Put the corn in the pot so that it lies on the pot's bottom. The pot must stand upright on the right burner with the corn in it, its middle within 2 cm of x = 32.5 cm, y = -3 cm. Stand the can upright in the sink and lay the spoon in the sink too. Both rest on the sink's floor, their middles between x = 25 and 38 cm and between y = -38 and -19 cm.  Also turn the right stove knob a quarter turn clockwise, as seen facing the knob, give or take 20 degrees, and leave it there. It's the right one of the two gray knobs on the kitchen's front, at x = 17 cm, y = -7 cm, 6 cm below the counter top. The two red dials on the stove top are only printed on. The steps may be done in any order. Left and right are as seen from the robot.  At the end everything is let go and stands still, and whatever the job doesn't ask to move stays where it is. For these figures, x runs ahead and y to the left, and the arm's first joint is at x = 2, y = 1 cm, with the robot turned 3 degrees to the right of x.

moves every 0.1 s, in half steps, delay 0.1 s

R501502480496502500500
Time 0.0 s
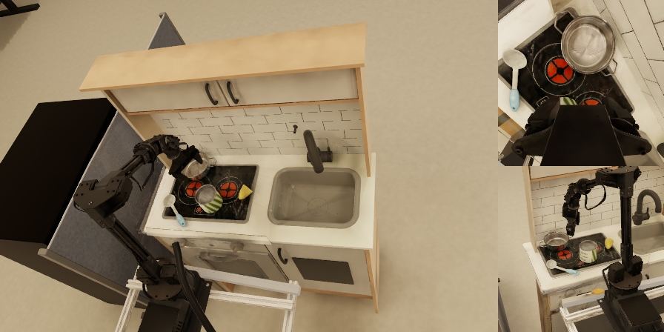C552 R393703403504598518428515432052

R509500463494504502500
R510506441491508504500
R508510435486510504500
R509508444488510503500
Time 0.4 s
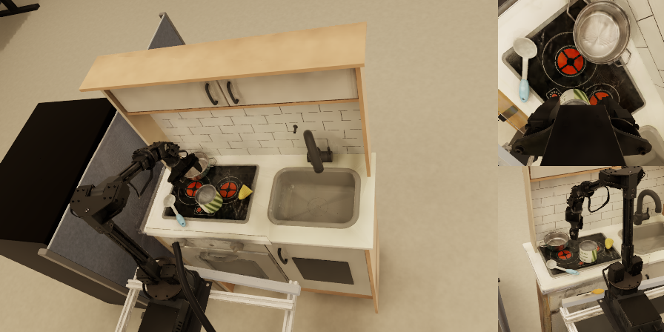C552 R393705394503599513428511432052

R506510458491510504476
R507514467491510504476
R506514472492508503486
R506512480495508503500
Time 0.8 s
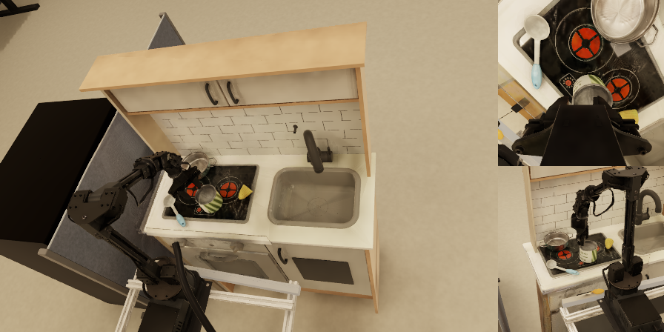C552 R394708386501600505425504433029

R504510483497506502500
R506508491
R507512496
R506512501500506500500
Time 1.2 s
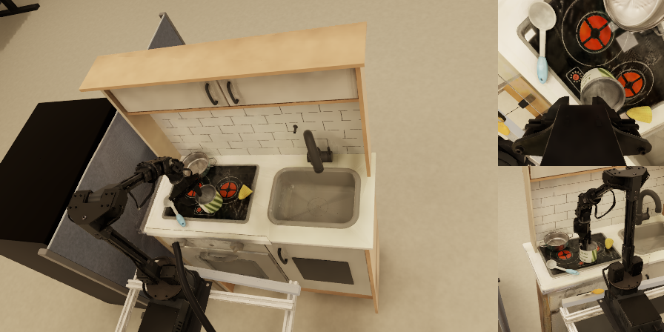C552 R394710382500600502424501435028

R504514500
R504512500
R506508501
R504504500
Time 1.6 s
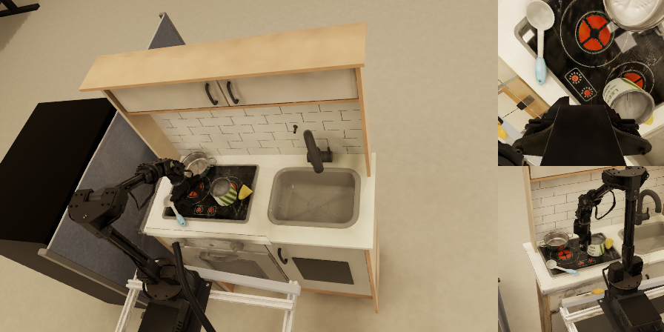C552 R394711382500600502424502435028

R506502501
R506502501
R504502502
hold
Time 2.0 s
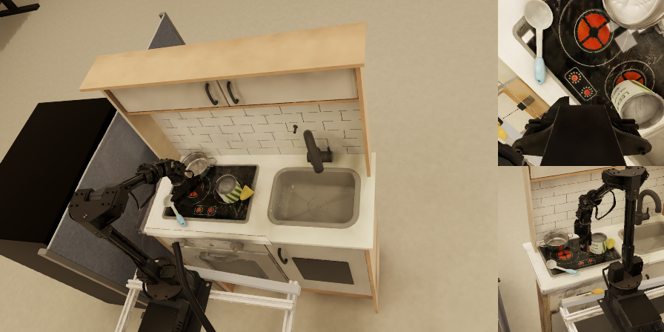C552 R394712382500600502423502436028

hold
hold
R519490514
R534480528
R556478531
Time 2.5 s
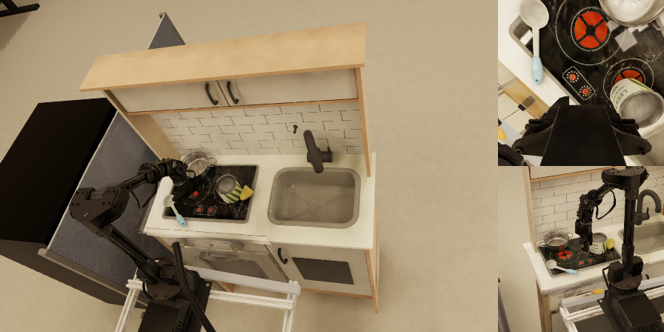C552 R396711383500600502423502437028

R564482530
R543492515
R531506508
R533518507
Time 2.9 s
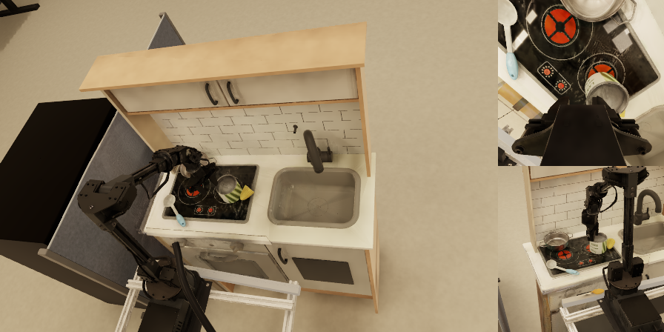C552 R406709389501600503422502437028

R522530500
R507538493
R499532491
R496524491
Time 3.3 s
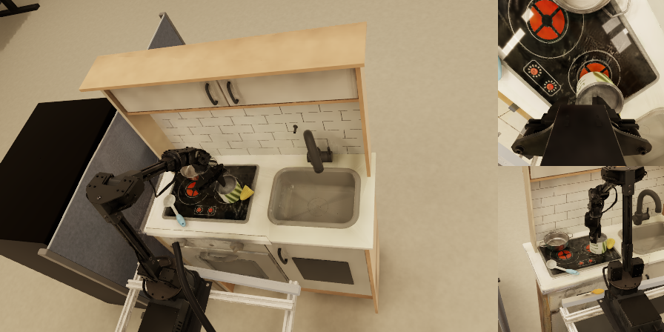C552 R409714389501600503422503438028

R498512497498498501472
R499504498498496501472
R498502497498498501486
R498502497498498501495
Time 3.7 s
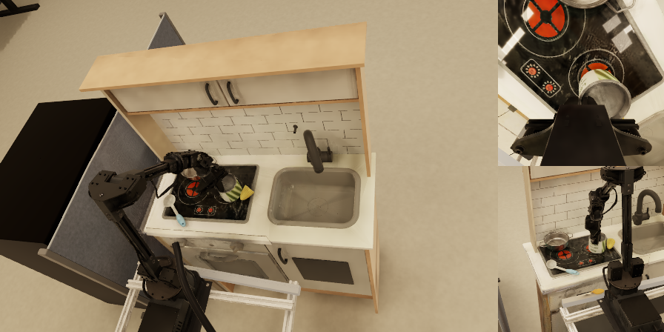C552 R409716389501600503422503438006

R498502497498498501495
R498502497498498501495
R498484501
R500466504
R504452509
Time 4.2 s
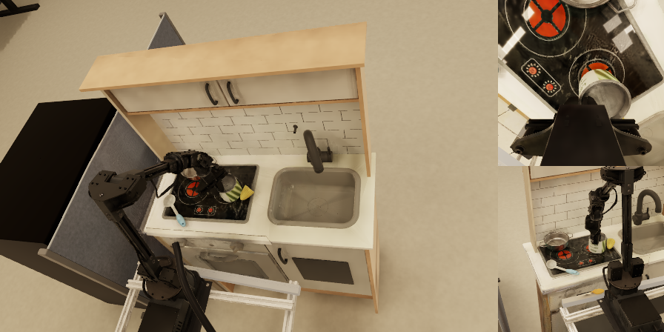C552 R409716388500600501422501437006

R503446512
R504456517
R504478509
R503490505
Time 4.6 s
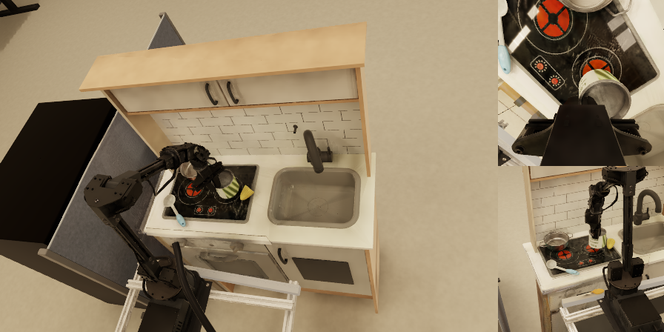C552 R409710389499600499422499437006

R502490506
R500490504
R502488503
R502492503
R500494504
hold
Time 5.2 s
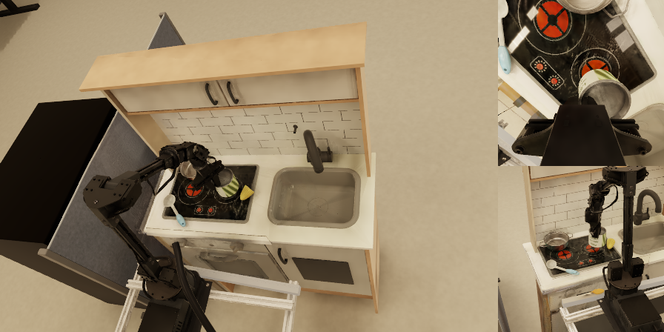C552 R409709389500600500422500437006

hold
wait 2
R516480502500504500495
R530460502498508501495
R551468505502518499495
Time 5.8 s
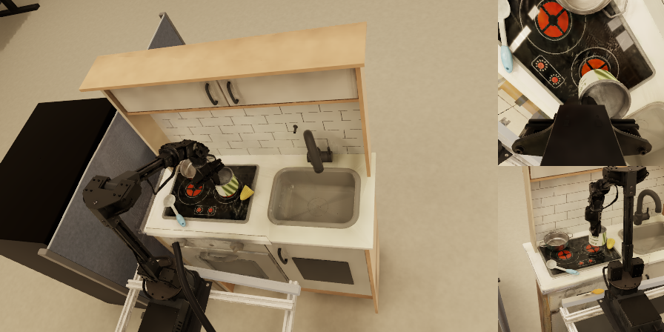C552 R410706390499600499422499438006

R567484504502524499495
R575498499500526500495
R579506497500524500495
R549510495498514501495
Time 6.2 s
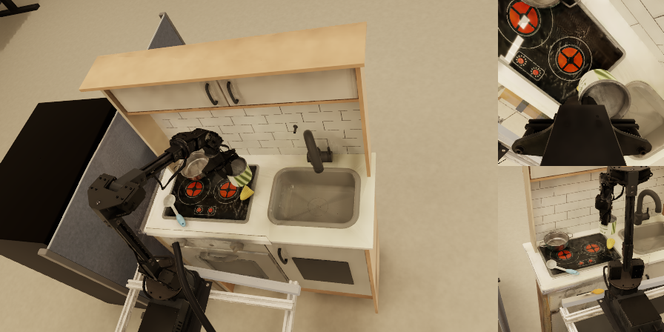C552 R425701391500600503412502452006

R548516493498512501495
R561522492498512501495
R551520494498510501495
R552524485498512501495
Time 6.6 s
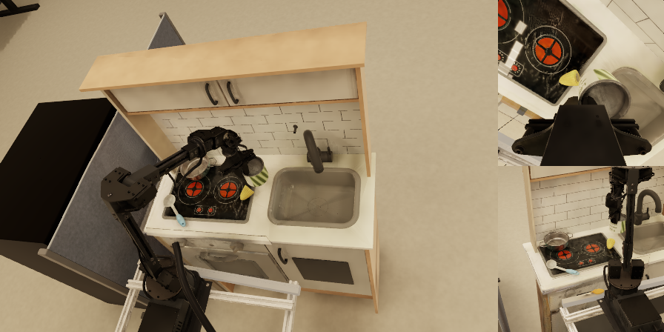C552 R434703391501600503409502458006

R562528482496512500495
R551526484496510500495
R554528480497508502495
R560532475497506502495
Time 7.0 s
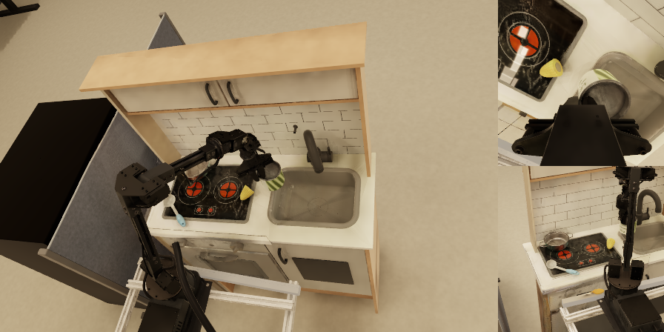C552 R444706388500600502407501464006

R554530477497506502495
R552532469498500501495
R556534464503494501495
R543530470503496501495
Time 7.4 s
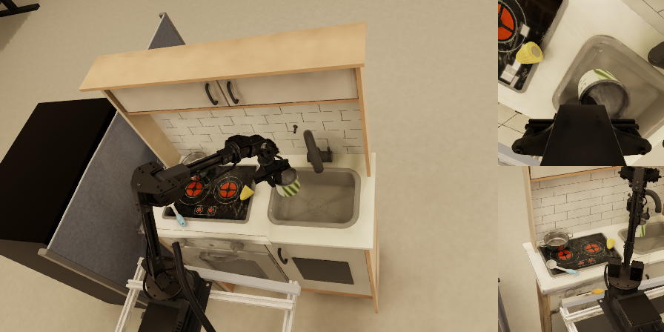C552 R455712383499600500408499462006

R545530466503494498495
R552532462506484498495
R538528473504490500495
R543532470504496500495
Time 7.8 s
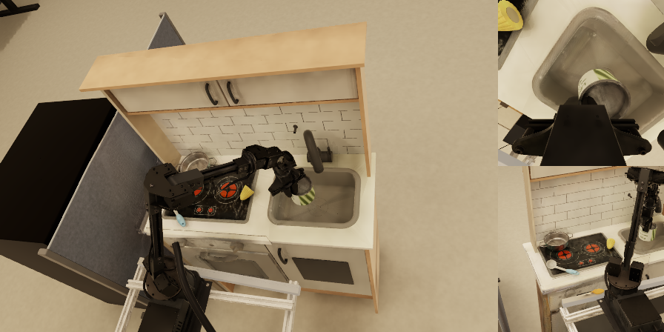C552 R463715377499600503411501455006

R551538472504490500495
R548542471502492499495
R550544475
R547542484497502499495
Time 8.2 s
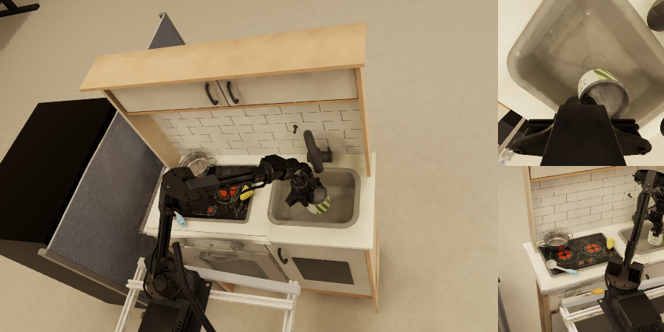C552 R472721373500600505414502449006

R538540490496502500495
R522532493
R515530493495502503495
R513528494495502503495
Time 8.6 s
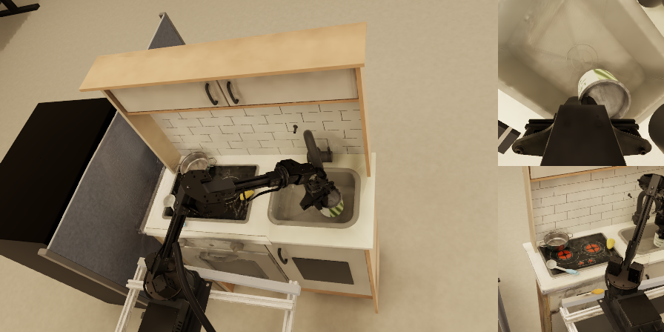C552 R479726372501600505413503450006

R512528497
R508526495497502502495
R506522494
R502522496
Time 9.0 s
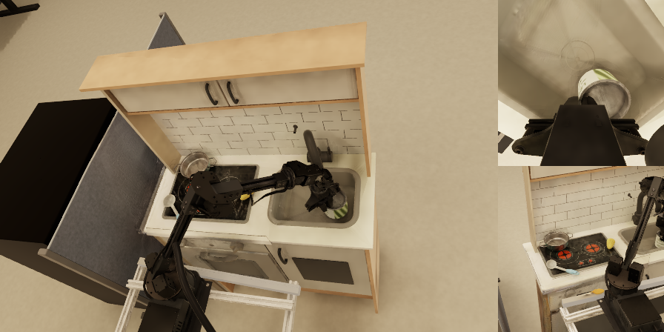C552 R481730372500600504413502451006

R500524496
R501524497
R502520496
R502512496497500499520
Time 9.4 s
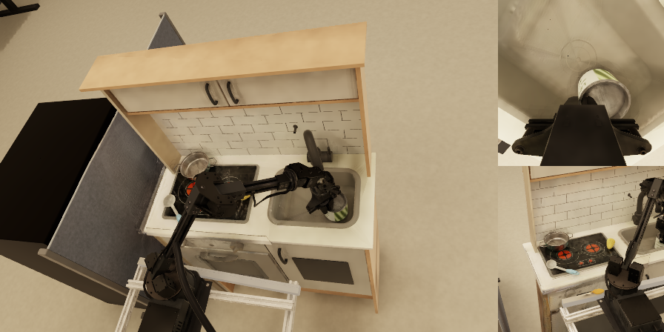C552 R481733372499600503413500451006

R502506496497500499520
R502508496497502499514
R501508497
R498510497
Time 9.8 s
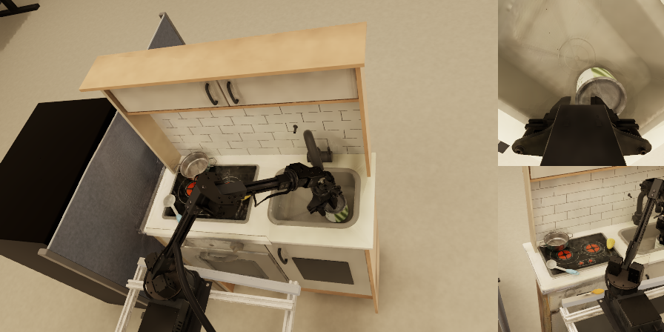C552 R482733372499600502413501451024

R499506498
R499506498
R501504497
hold
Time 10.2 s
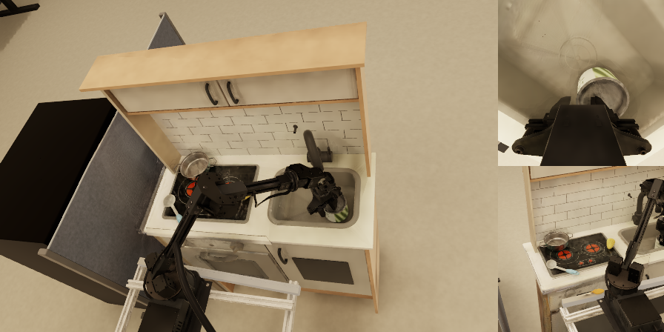C552 R482734372499600501413500451024

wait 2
R504474502
R508448505
R486440504502496499500
R463442502503492498500
R443442501502488499500
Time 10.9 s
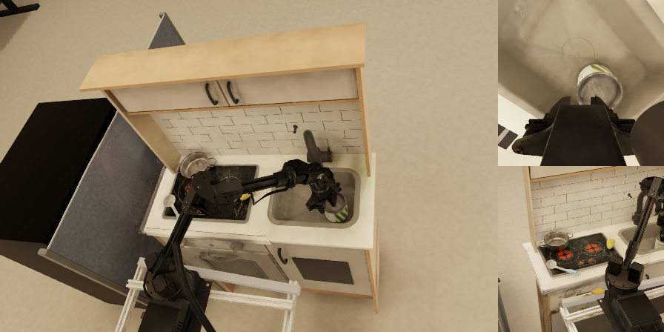C552 R480726371499600501413500451024

R435444502502486499500
R430450509503486498500
R432456516503486498500
R437464512502488499500
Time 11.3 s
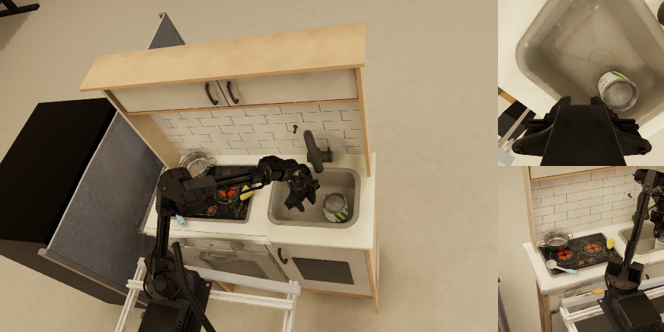C552 R468718370499600501416500445024

R438474521502494499500
R434482531
R443486530
R440492532500500500500
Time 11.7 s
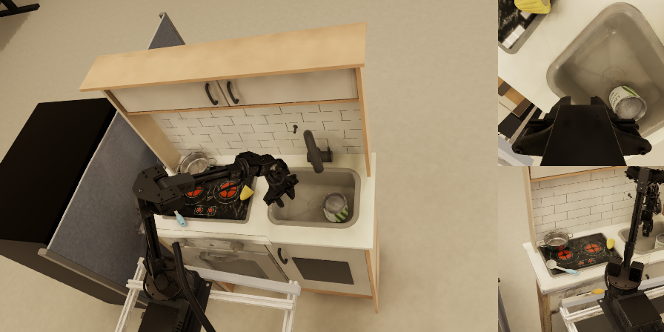C552 R456714374499600501418500442024

R437496536498504501500
R452498529
R449498528500498500500
R437500528502504499500
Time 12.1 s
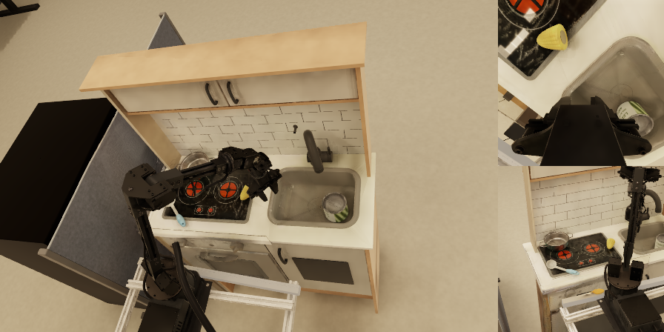C552 R446714379498600500417498445024

R452498521
R445498519
R433498517502502499500
R448496512
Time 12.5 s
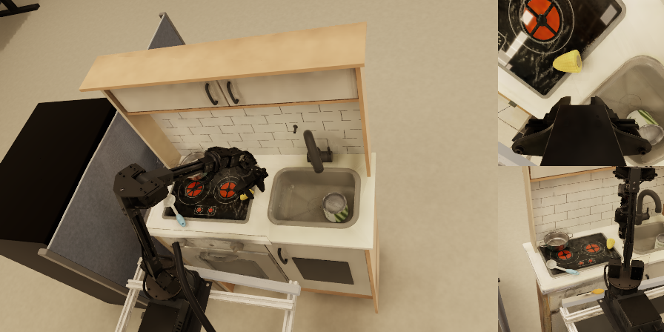C552 R436715383499600500415499448024

R445494511
R433496507
R450496504
R446494504503496498500
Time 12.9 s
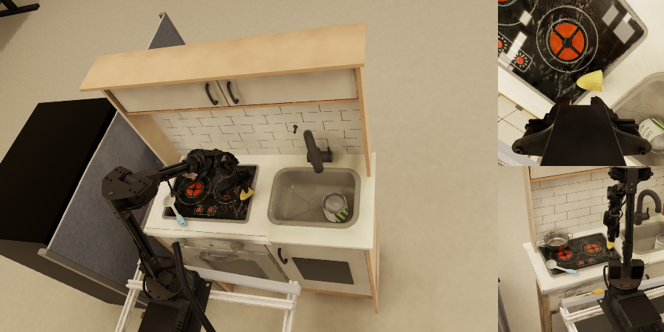C552 R424715384499600500415499448024

R435496502
R425498498502496499509
R423498502501494502509
R425500498501494502505
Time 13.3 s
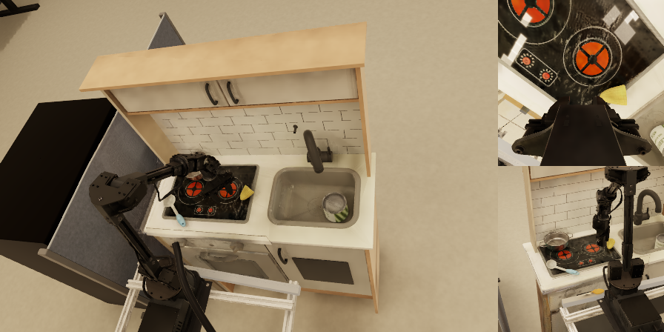C552 R411716384500600500414500448032

R428500499
R430502495
R432502494501496502500
R432504491
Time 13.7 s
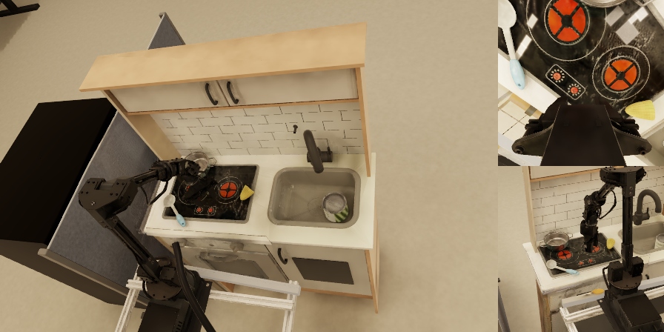C552 R400716383500600500415500448032

R434504490
R435504487
R439504487
R460502490
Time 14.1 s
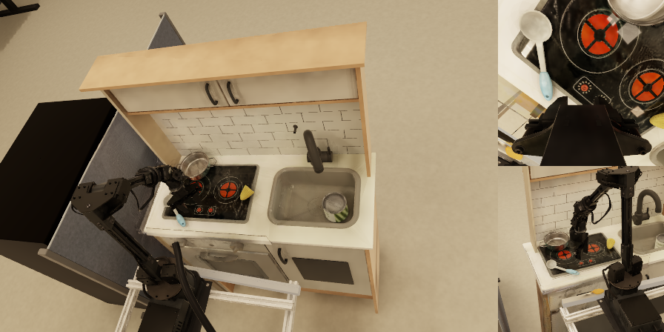C552 R388718381500600500415500448032

R467502490
R467504490
R468506487
R473504491
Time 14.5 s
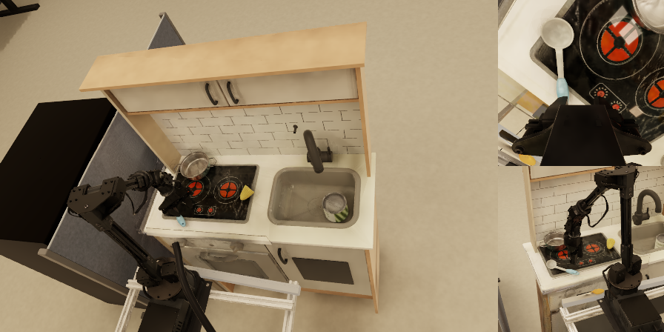C552 R382719380500600501415500447032

R480506491
R486510493
R487512491
R487510491
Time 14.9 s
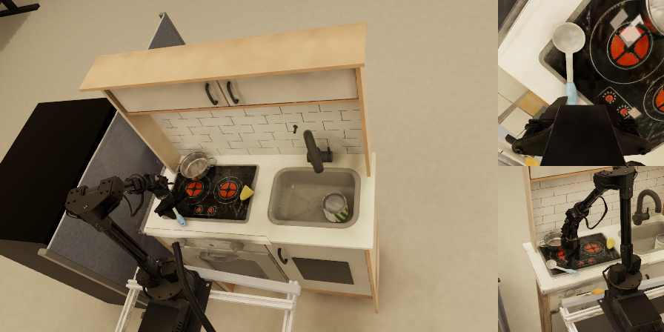C552 R378720379500600503416501447032

R488512489
R489510490
R493506493
R495502496
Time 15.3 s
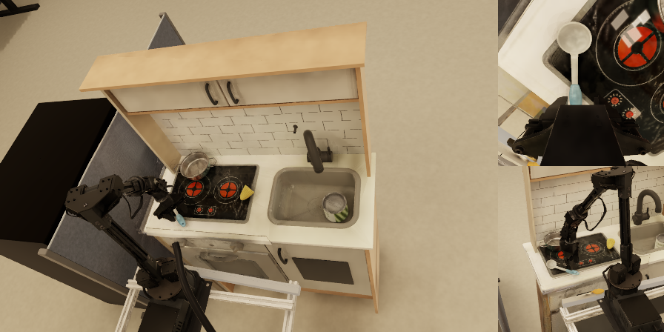C552 R377721378500600502416501446032

R497502495
R497502495
R498500497
hold
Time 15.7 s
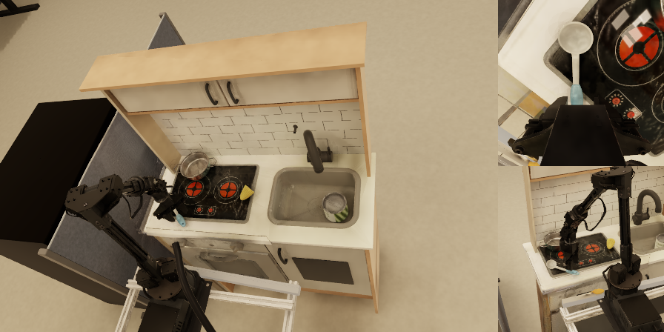C552 R377722378500600502416501446032

hold
hold
R499514498
R498528497499498498500
R498530497
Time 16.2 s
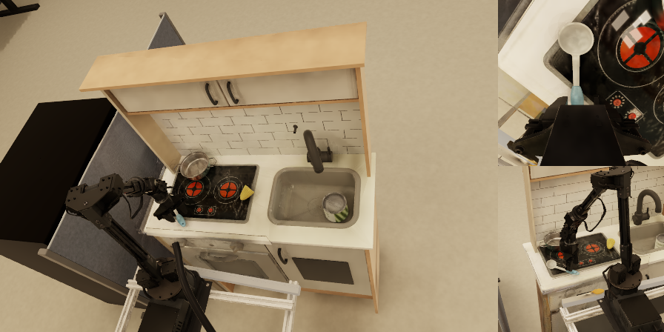C552 R377723378499600503415501447032

R500526496
R501518497
R502514499
R502508499500500500468
